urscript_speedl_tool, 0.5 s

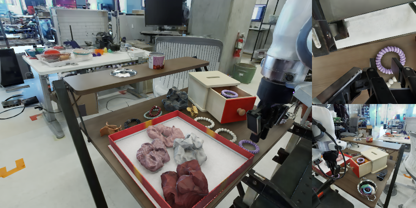R 297 296 403, 0 100 -1, -88 -1 -48, 30. Camera 336, 2 46 89, 100 -4 0

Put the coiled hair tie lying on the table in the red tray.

speedl(in_tool([0.000, 0.000, 0.014, 0.00, 0.00, 0.00]), a=5)
rq_move(168)
